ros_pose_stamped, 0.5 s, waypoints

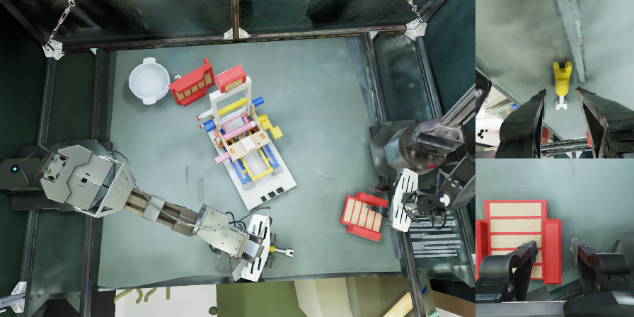R -119 -346 32, 14 30 -94, 92 -39 1, 39. L -237 -62 21, -10 -37 -92, 96 -27 0, 34. Camera -204 20 861, 26 -1 -97, -6 -100 -1
right_pose: {position: {x: -0.1191, y: -0.3465, z: 0.0322}, orientation: {x: -0.821, y: -0.545, z: -0.144, w: 0.088}}
right_gripper: {position: 0.0390}
left_pose: {position: {x: -0.2371, y: -0.0624, z: 0.0208}, orientation: {x: 0.780, y: 0.593, z: -0.156, w: 0.121}}
left_gripper: {position: 0.0337}

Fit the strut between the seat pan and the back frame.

right_pose: {position: {x: -0.1190, y: -0.3459, z: 0.0321}, orientation: {x: -0.821, y: -0.545, z: -0.144, w: 0.089}}
right_gripper: {position: 0.0397}
left_pose: {position: {x: -0.2377, y: -0.0653, z: 0.0155}, orientation: {x: 0.780, y: 0.593, z: -0.157, w: 0.122}}
left_gripper: {position: 0.0342}
